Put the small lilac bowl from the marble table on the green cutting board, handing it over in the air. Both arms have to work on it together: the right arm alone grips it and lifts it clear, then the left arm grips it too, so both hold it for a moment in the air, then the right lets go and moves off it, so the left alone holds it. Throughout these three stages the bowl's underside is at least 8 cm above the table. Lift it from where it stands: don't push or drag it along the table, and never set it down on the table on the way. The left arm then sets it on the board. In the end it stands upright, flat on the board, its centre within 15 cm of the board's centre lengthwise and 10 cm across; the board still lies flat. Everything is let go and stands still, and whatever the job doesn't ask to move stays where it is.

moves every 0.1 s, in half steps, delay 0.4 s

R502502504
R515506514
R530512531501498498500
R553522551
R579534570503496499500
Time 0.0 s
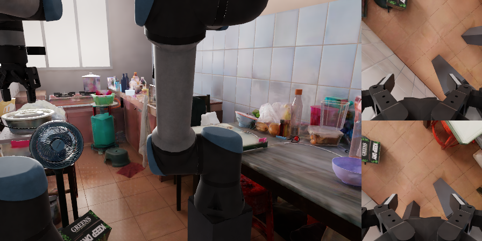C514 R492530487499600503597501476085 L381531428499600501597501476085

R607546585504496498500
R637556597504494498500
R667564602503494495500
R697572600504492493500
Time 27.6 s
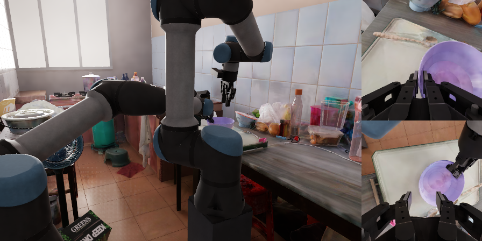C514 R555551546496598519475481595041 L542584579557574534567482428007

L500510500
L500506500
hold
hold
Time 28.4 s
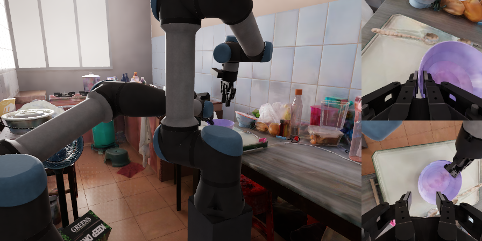C514 R555551546496598519475481595041 L542586579557575534567481428007

L500496500
L500496500
L500496500
L500496500
L498494499500500500535
L498494499500500500535
L497492498500500500535
L495492497500500500535
L489486495500500500526
L482480491500500500510
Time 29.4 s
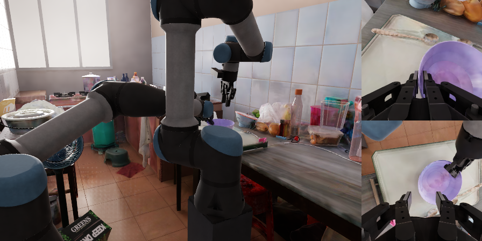C514 R555551546496598519475481595041 L542586578557575534567481428007

L477474488
L478478490
L478474490499500502523
L478470493499500502523
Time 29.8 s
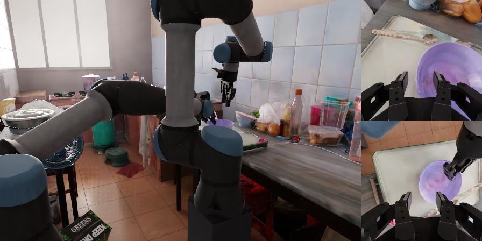C514 R555551546496598519475481595041 L542584578557575534567481428042

L478466493499500502523
L478462493500500500523
L477460492500500500513
L477458492
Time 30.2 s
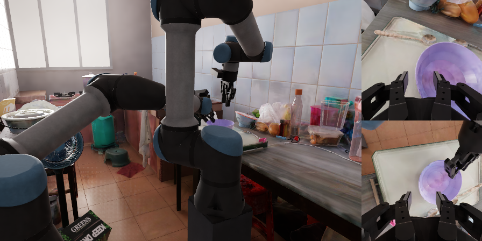C514 R555551546496598519475481595041 L540581576557575534567481428042

L477460492
L480470494
L486482496
L489492498
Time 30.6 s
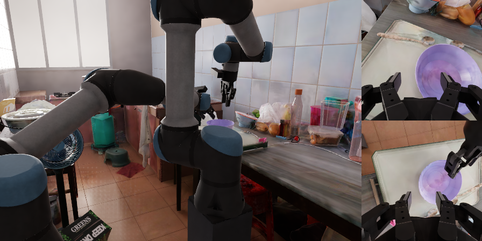C514 R555551546496598519475481595041 L538576575557575534567482428065

L493498500
L493502500
L493504503
L494504501
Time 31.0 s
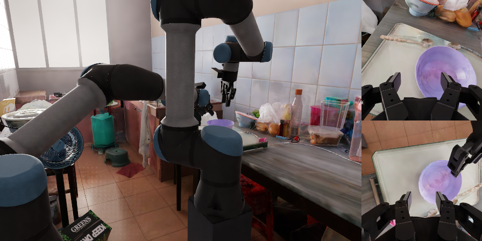C514 R555551546496598519475481595041 L536572574557575534566482428065

L496504502
hold
hold
hold
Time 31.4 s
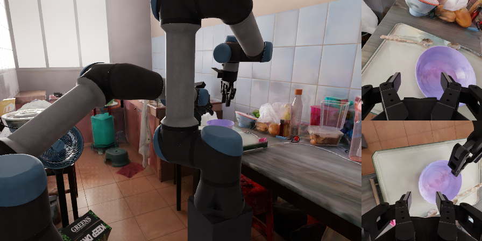C514 R555551546496598519475481595041 L536572574557575534567482428065

hold
hold
hold
hold
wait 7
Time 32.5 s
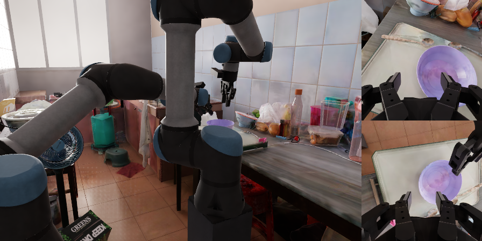C514 R555551546496598519475481595041 L535572575557575534567482428065

hold
hold
hold
hold
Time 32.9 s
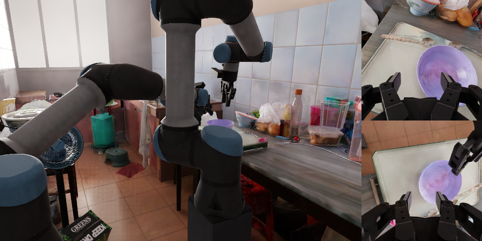C514 R555551546496598519475481595041 L535572575557575534567482428065

done
